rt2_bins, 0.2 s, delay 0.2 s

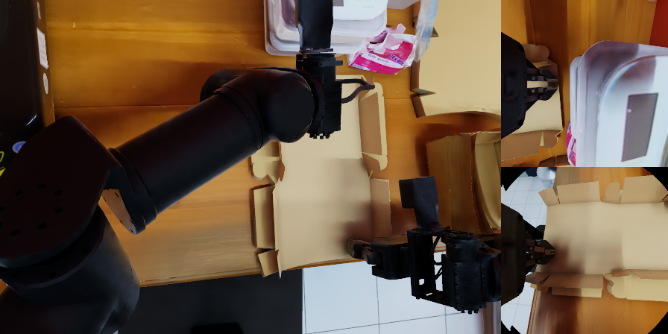R 175 -160 30, -1 24 -97, 7 -97 -24, 0. L 465 -46 35, 29 -19 -94, 2 -98 20, 12. Camera 307 199 700, 2 -24 -97, 0 -97 24

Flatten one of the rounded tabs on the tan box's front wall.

0 128 128 128 128 128 128 255 123 151 130 127 135 128 227
